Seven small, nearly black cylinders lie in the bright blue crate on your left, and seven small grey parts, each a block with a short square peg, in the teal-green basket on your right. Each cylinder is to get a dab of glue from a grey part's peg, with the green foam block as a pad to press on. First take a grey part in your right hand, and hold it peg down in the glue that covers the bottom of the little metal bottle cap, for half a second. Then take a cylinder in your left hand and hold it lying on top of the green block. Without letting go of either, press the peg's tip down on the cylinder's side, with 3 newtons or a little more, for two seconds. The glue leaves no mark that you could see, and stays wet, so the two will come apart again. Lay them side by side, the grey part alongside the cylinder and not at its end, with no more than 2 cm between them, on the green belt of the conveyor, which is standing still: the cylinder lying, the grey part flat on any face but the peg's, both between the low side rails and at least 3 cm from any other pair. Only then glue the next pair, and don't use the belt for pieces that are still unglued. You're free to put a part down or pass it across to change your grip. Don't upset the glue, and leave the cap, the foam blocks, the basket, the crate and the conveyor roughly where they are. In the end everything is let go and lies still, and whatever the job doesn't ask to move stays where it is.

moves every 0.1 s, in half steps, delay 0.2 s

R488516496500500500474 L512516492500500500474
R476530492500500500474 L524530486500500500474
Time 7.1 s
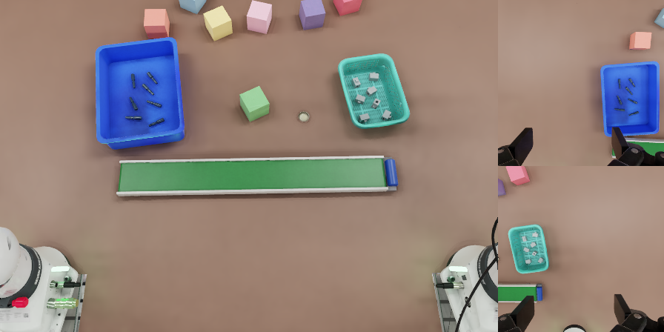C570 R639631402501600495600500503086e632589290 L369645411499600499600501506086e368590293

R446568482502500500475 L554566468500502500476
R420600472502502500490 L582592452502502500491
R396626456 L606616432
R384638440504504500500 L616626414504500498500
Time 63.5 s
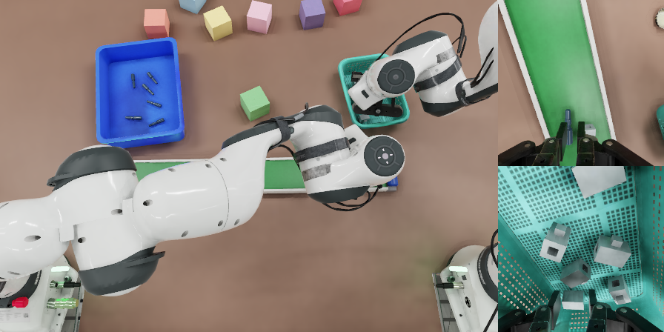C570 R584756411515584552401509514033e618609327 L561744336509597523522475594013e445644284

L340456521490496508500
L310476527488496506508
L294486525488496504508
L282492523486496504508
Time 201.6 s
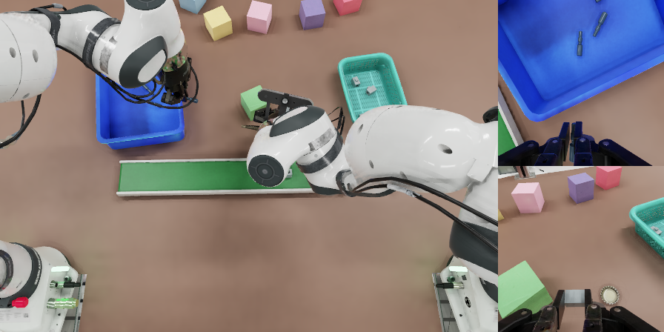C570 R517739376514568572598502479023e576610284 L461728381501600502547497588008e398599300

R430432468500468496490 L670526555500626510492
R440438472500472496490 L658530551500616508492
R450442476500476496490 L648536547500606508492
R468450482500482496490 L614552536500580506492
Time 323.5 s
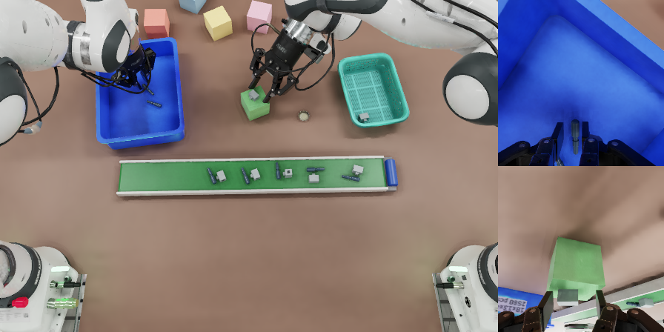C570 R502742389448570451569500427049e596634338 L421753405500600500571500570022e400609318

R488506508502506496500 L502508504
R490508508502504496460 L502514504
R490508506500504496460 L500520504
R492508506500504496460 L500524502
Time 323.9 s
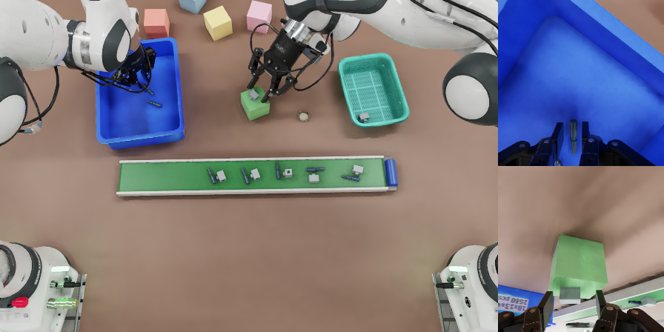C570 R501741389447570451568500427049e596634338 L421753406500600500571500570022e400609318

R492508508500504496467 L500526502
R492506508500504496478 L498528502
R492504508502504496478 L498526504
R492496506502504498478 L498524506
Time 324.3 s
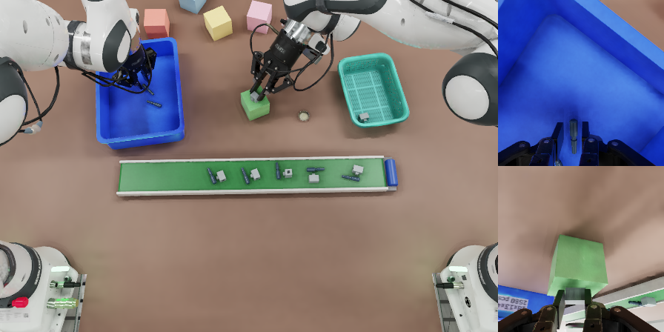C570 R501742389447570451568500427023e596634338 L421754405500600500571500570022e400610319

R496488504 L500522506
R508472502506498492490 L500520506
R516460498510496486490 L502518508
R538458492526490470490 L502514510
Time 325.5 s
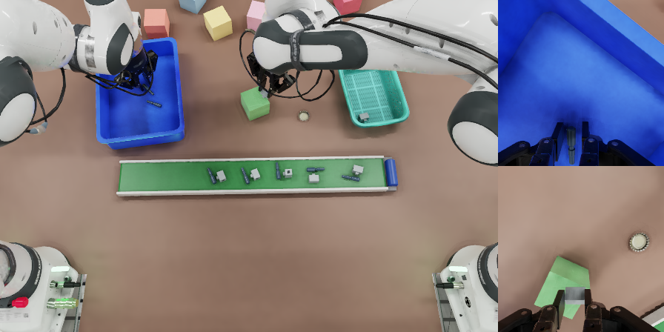C570 R510737388495600495580500440023e586616315 L421757406500600500571500570022e401612321

R606484466570476454490 L500498496
R600488468568476458490 L500498496
R598492468564476462490 L498498496
R588512472556478468490 L500498496
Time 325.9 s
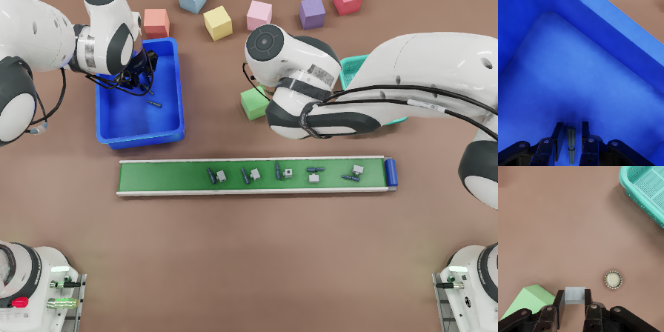C570 R520737386517594530586500448023e583610302 L421757406500600500571500570022e401612321

R580532474550482474490 L500498496
R562550484534486482490 L498498496
R548564494522490486490 L498498496
R536560504510494490490 L500498496
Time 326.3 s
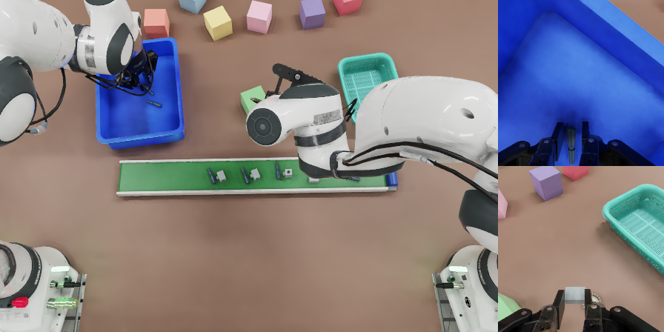C570 R530741381527575561591502458023e578610290 L421757406500600500571500570022e401612321

R528552510506496494490 L500498498
R522534512504496496490 L500496498
R518520512504496496490
R516508512504496496490
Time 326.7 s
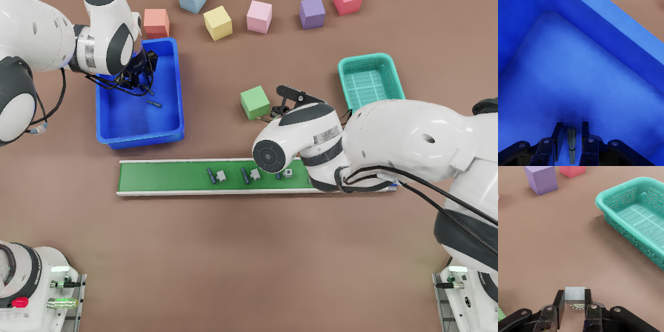C570 R533750379528572563591500459023e573614288 L421757406500600500571500570022e401612321

R514500512504496496490
R514496510
R514494510
R514494510
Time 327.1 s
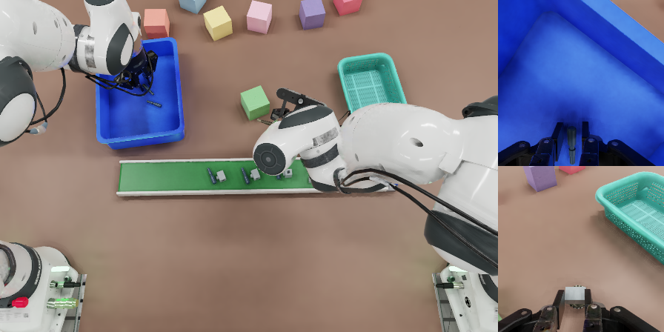C570 R533752380528572563591500459023e571616288 L421757406500600500571500570022e401612321

R516496510
R514496508
R514498502
R510500496
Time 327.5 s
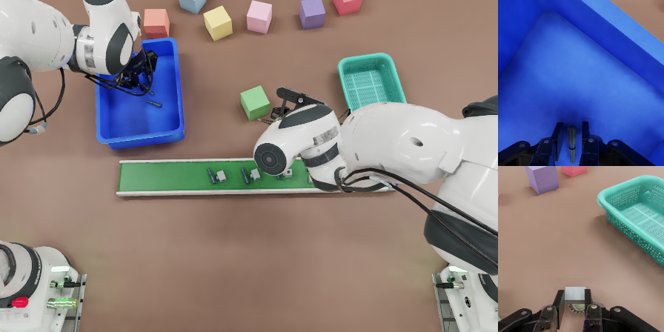C570 R533752381528571565592500460023e571616288 L421757406500600500571500570022e401612320

R506502494
R504500494
R502500496
hold
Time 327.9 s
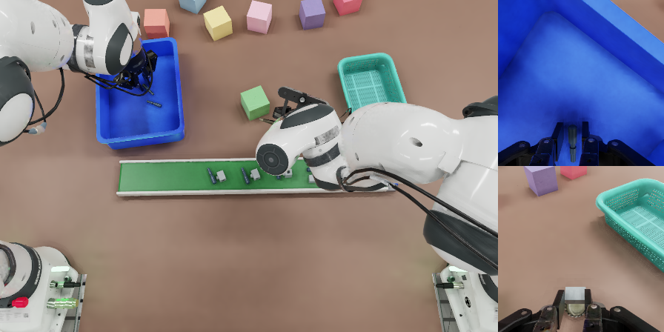C570 R534752381528570565592499461023e571616288 L421757406500600500571500570022e401612320

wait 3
R498500498
R498502498
R496504496
R496506496
R496506496
R496506496
R498506498
R498506498
R498506498
R498506498
R498506498
R500504500
hold
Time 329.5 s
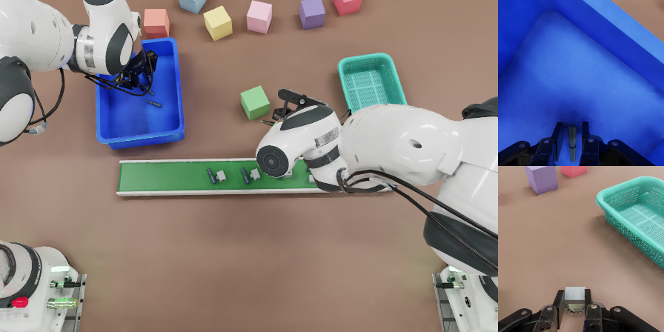C570 R534752380528571565592500461023e571616288 L421757406500600500571500570022e401612320

hold
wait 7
R498502502
hold
R500506500
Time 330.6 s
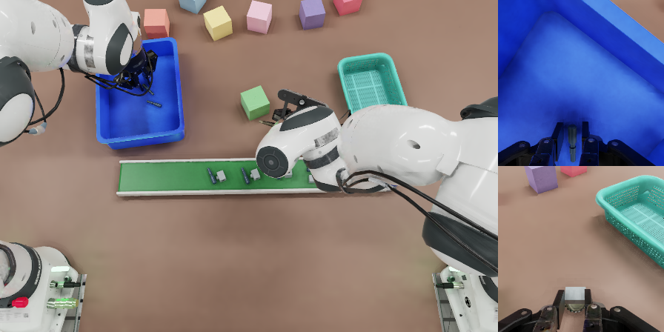C570 R534753380528571565592500461023e571616288 L421756406500600500571500570022e401611320

R500510500
R500512500
R500512500
R498512498
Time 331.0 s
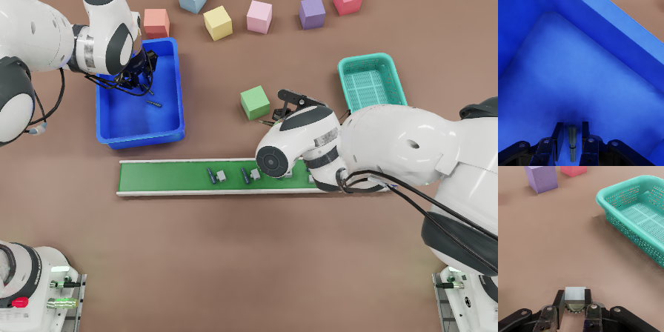C570 R534753380528570565592499461023e571617288 L421756406500600500571500570022e401611320

R498512498
R498510498
R498512498
R500510498
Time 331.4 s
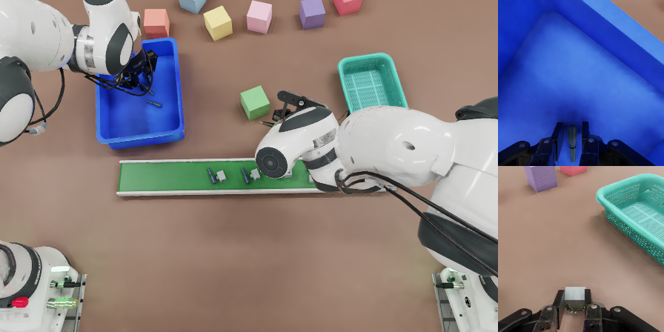C570 R534754381529570565592499461023e570618288 L421756406500600500571500570022e401611320

R500510498
R500510498
R500510498
R500510498
R500510498
R500510498
R500510498
R500510498 L500502500500500500478
R500510498 L500502500500500500478
R500510498 L500502500500500500479
R500510498 L500502500500500500491
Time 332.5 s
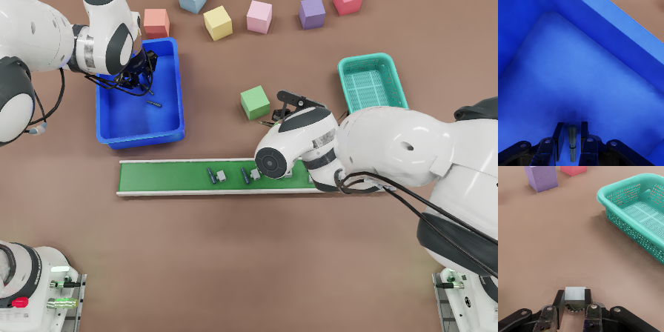C570 R534754381529570565592499460023e570618288 L421756406500600500571500570009e401612320

R500510498 L500502500500500500491
R500510498 L500502500500500500491
R500510498
R500510498
R500510498
R500510498
R500508498
R500506498
R500494498 L500500500
R500482498
R500468498 L500490500
R500456498 L500480500
R502450498 L500456500
R504444498 L500432500
R506438496 L520398496498506500491
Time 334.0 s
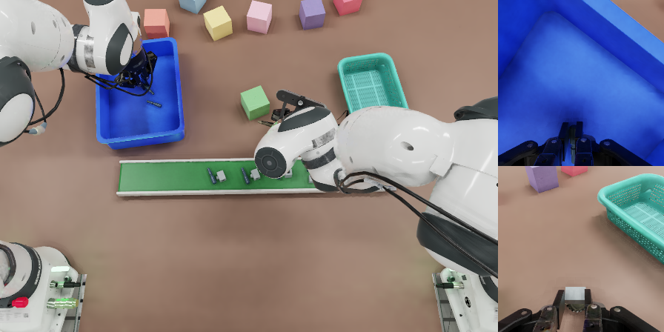C570 R533754381528570566592500461023e570618288 L421756406500600500571500570009e401611320

R508432496 L538372488498510500491
R500428490496494498490 L582374478498520502491
R492426484496490498490 L616388470500528502491
R474426474496482496490 L650424465502538502491
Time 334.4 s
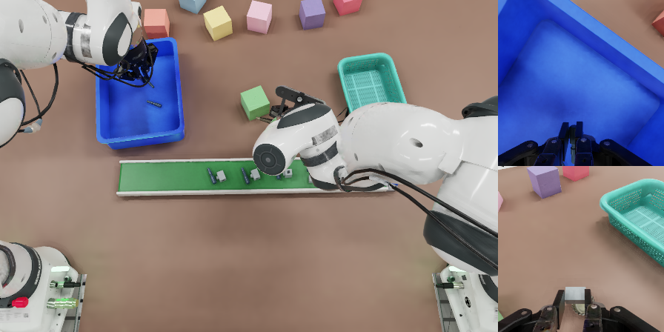C570 R532750382527570566592502460023e572616288 L424747407500600500574500567009e400608316

R458426464496474496490 L670456465502544504491
R444426456498468494490 L678478467502546504491
R434428454500464496490 L678490473502548506491
R430428456500462496490 L676498483504550506491
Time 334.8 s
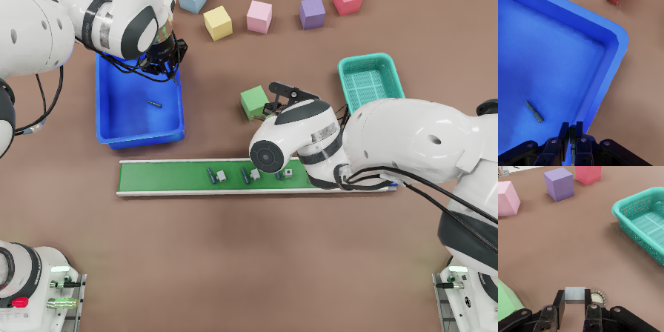C570 R524743380521571567595502468023e575612286 L451735400501600501587498548009e403606310

R428428460500462496490 L676502491504552508491
R428430464500462496490 L672502495504550506491
R428430468500462496490 L668502497504548506491
R438436472500466496490 L642506503504542506491
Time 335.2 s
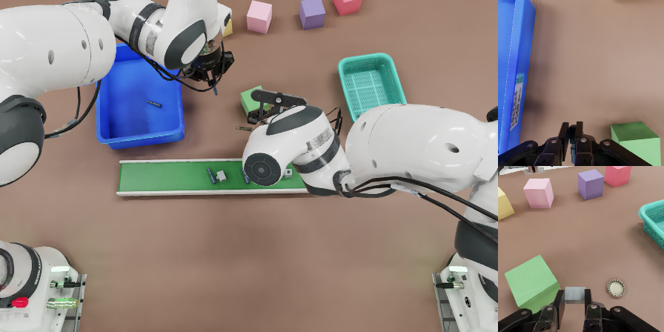C570 R513737374510571569599502483023e577609284 L479735394501600503597498525009e412611310

R448440476502470496490 L616510506504536506491
R464448482502476496490 L576520514502524506491e534558530
R476454484502480496490 L546528518502516504491e522548528
R488460490502486496490 L522528520500508504491
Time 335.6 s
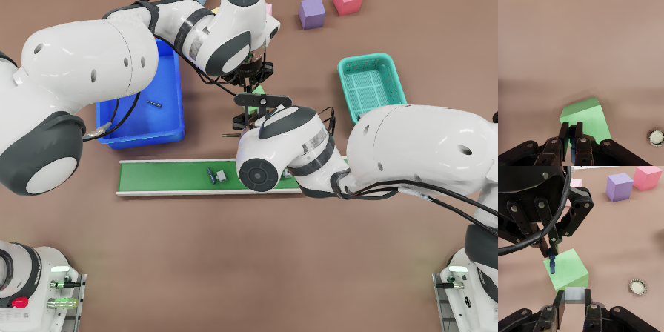C570 R503733371502572570600502496023e578608283 L499738391501600504600499506009e420620311

R496466494502488496490 L506524520
R500476502502490496490 L500516520
R502484508502490496490 L500510518
R502490514502490496490 L500506516
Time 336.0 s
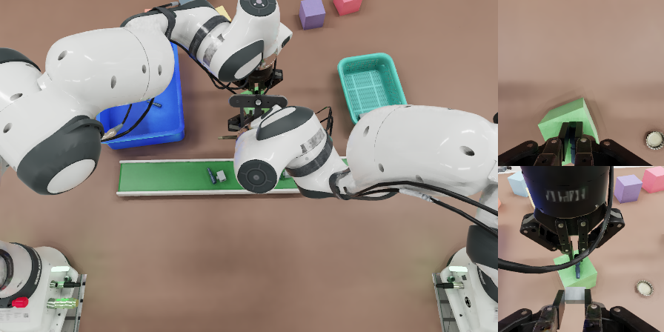C570 R502732370500572570600502498023e578608283 L501743391499600504600501504009e423624313

R502496520502492496490 L500506516
R502500518502492496490 L498508514
R500502516504492496490 L498510514
R496498512504492496490 L498510514
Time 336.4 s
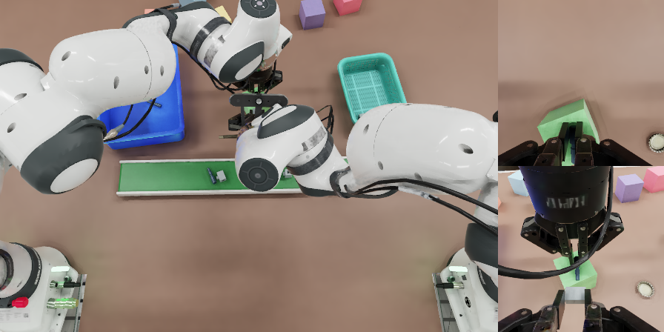C570 R502733371500572569600502498023e578608284 L501744391499600504600501503009e424625313

R494496510504492496490 L498512514
R492490510504492498490 L498512514
R494486510504494498490 L498510514
R494484510504494498490 L498510514
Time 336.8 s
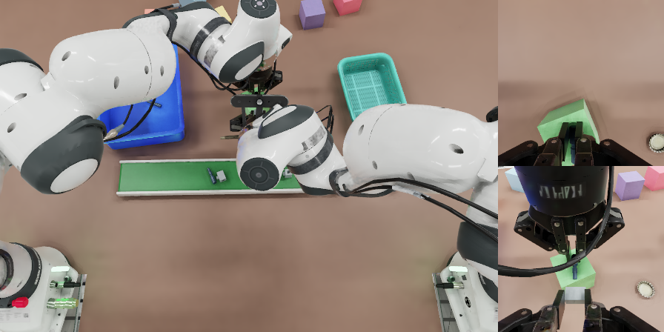C570 R502736371500572569600500499023e577610284 L501744391499600504600501503009e423625314

R494482510504494498490 L498510514
R496482508504494498490 L498510514
R496482508504494498490 L498510514
R498484506504494498490 L496510514
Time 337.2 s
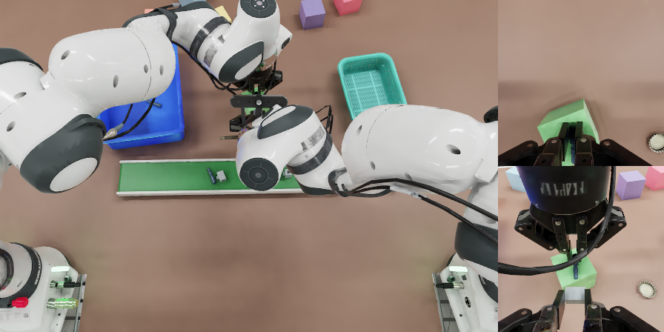C570 R502736372500572569600500500023e576610284 L501744391499600504600501503009e423625314

R500486504 L496510514
R502490502 L496510514
R502492498 L496510514
R502494496 L496510514
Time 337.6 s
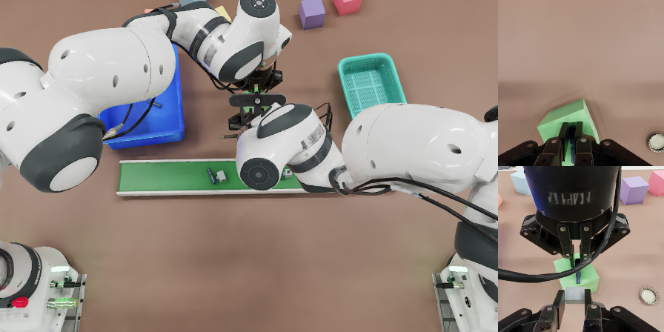C570 R502735373499571571600500502023e576610284 L501744391499600504600501503009e423625314

R502494494 L496510514
R502494494 L498510514
R502494494 L498510514
R502496496 L498510514
R504496496 L498510514
R506498498 L498510514
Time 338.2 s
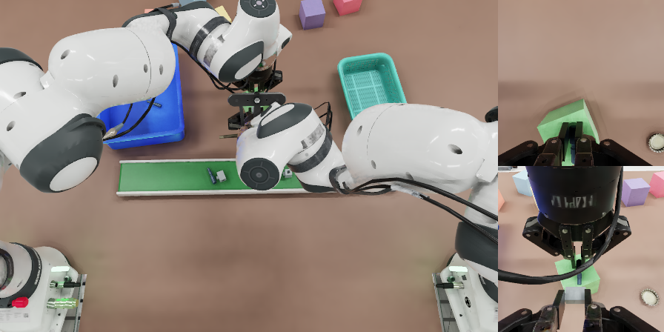C570 R501734373498571571600500503023e576610284 L501744391499600504600501503009e423625314

R508500498 L498510514
R508502498 L498510512
R506502498 L498510512
R504502498 L498510512
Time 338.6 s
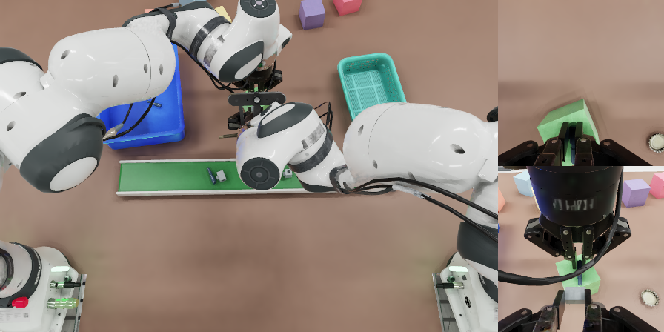C570 R501734373498571571600500503023e577610284 L501744391499600504600501503009e423625314

L498510512
L498510512
L498510512
L498510512
R498500506 L498510512
R500502510 L498510510
R500508522 L498510508
R498512534 L500510506
R496520544 L500510504
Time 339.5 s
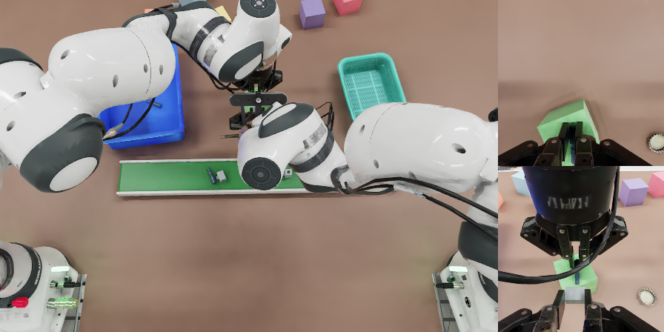C570 R502734373499571571600499502023e577609284 L501744391499600504600501503009e423625314

R492526550 L500510504
R488530552 L500510504
R484532550 L500510504
R480534542 L500510504
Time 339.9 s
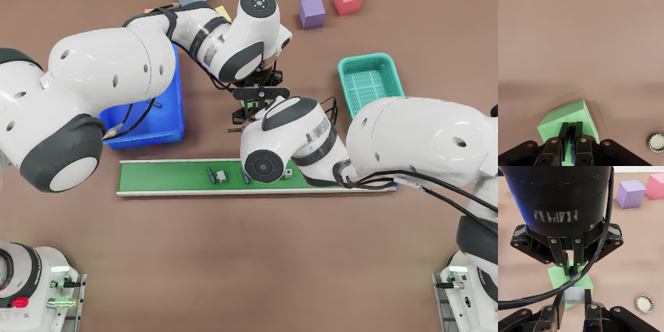C570 R504734377499571570600499502023e577610285 L501744391499600504600501503009e423625314

R478534534 L500510504
R476532528 L500510504
R478530524 L500510504
R478526522 L500510504
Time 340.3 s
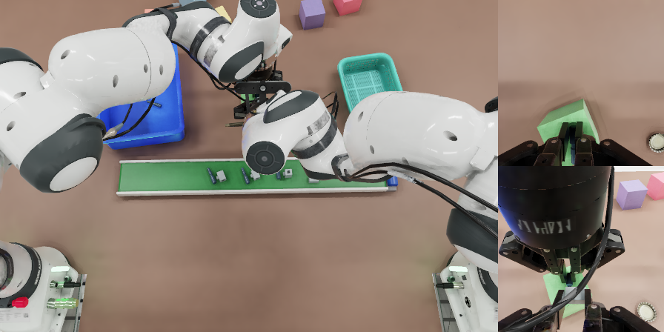C570 R505736380500571570600499502023e576611287 L501744391499600504600501503009e423625314

R480522520 L500510504
R480520520 L500510504
R480520518 L500510504
R482520518 L500510504
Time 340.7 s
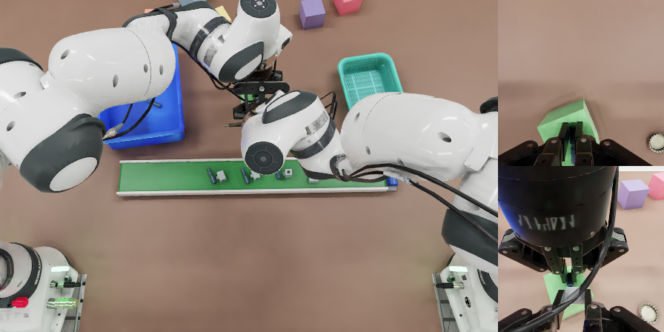C570 R504736381500571570600499502023e575612287 L501744391499600504600501503009e423625314

R484520516 L500510504
R488518512 L500510504
R492510506 L500510504
R494504500 L500510504
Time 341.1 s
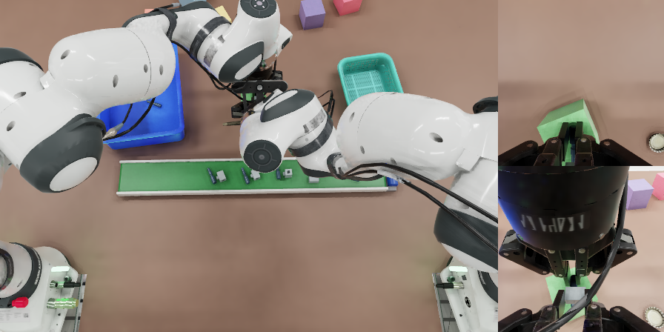C570 R502738383499571571600499503023e573614288 L501744391499600504600501503009e423625314

R498498496 L500510504
R500494494 L500510504
R504494494 L500510504
R506496496 L500510504
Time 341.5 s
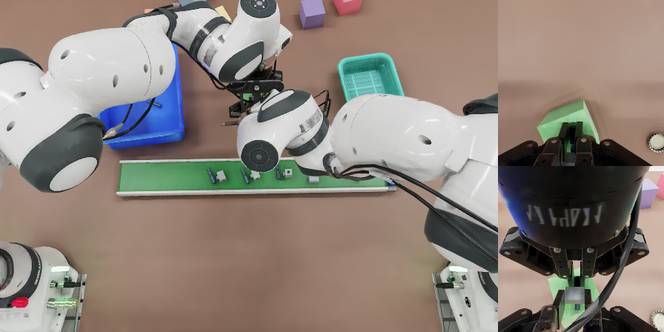C570 R501740384498570571600499503023e572616289 L501744391499600504600501503009e423625314

R506496496 L500510504
R506496496 L500510504
R506494496 L500510504
R506494496 L500510504
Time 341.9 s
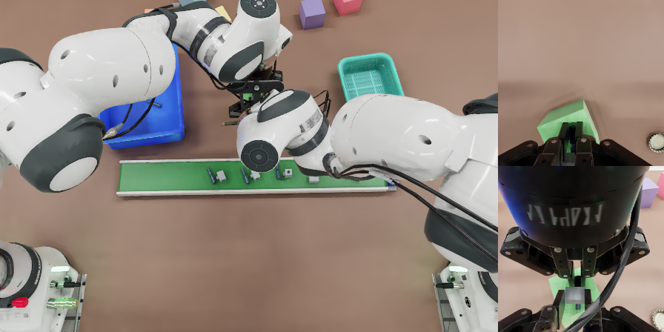C570 R501740384498571571600499503023e572616289 L501744391499600504600501503009e423625314

R506494496 L500510504
R506496496 L500510504
R506498496 L500510504
R506498496 L500510504
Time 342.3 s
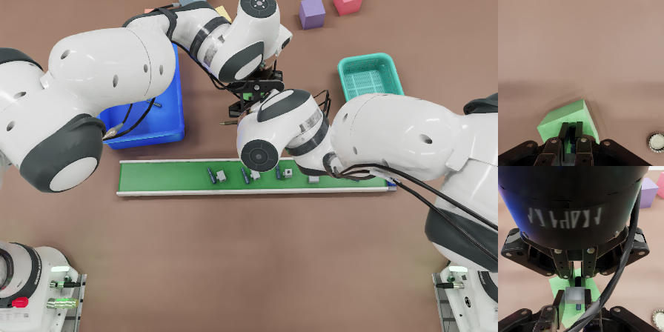C570 R501739384498571571600500503023e572616289 L501744391499600504600501503009e423625314

R506500496 L500510504
R504500498 L500510504
L498510504
L500510504
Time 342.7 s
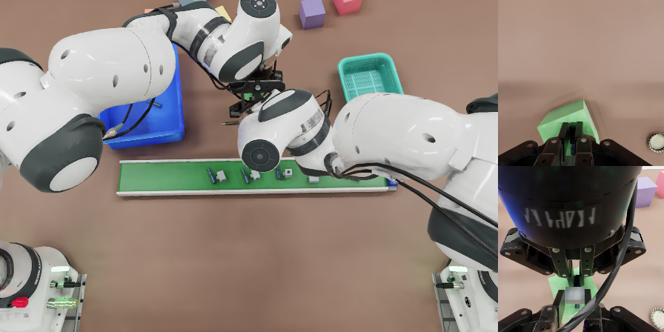C570 R502739383498571570600500502023e572615289 L501744391499600504600501503009e423625314

L498510504
L500510504
R498500502 L498510504
R498504502 L498510504
R496506502 L498510504
R496510502 L498510504
R496512504 L498510504
R496512504 L498510504
R498514504 L498510504
R498514504 L498510504
R498514506 L498510504
R496512506 L498510504
R496512506 L498510504
R496512506 L498510504
R496512506 L498510504
R496512506 L498510504
R496512506 L498510504
R494510504 L498510504
R494510504 L498510504
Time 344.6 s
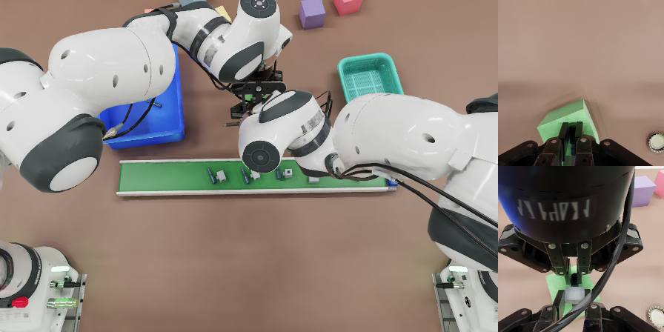C570 R502740383499571570600499502023e572615289 L501744391499600504600501503009e423625314

R494510504 L498510504
R494512504 L498510504
R496514504 L498510504
R498514502 L498510504
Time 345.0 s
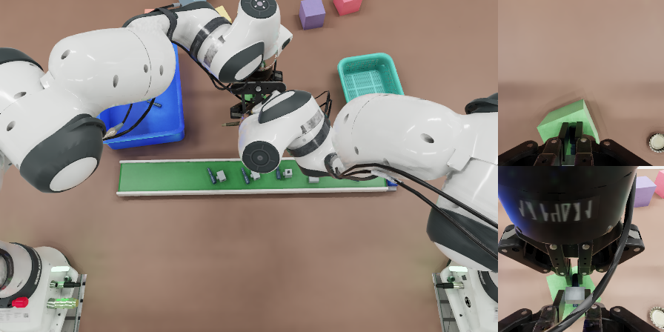C570 R502740383499571571600500502023e572615289 L501744391499600504600501502009e423625314

R500516500 L500510504
R502516498 L500510504
R502516498 L500510504
R502514498 L500510504
